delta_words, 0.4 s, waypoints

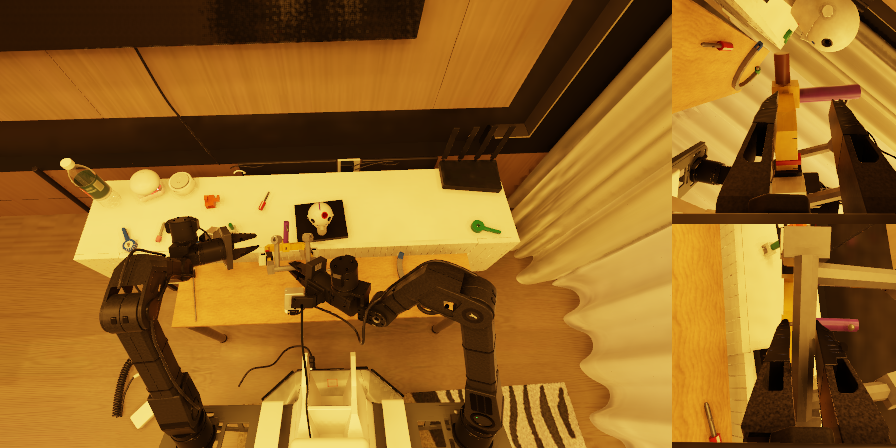R -106 774 269, -75 36 55, 9 -77 63, 13. L -228 825 361, 85 35 39, 6 -80 59, 29. Camera 982, 0 89 45, 100 0 0

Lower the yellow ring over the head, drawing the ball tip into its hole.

R left 15 down 10 away 13 tipright 1 close 13 L right 1 down 3 near 2 tipnear 1
